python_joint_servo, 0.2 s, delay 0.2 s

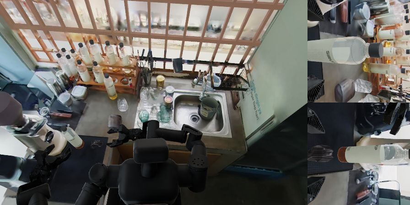R joints -55 -16 77 -111 -53 34 3, 294 298 137, 0 93 -38, 100 0 0, 79. L joints 86 22 76 -127 64 8 -39, 211 542 212, 89 -14 -43, -15 -99 -1, 103. Camera -169 -21 1292, 55 0 -84, 1 -100 0
right.servo_j([-0.958, -0.281, 1.343, -1.939, -0.928, 0.594, 0.058])
right.gripper.move(0.079)
left.servo_j([1.493, 0.376, 1.318, -2.223, 1.123, 0.142, -0.685])
left.gripper.move(0.103)

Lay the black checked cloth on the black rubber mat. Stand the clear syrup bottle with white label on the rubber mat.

finish()
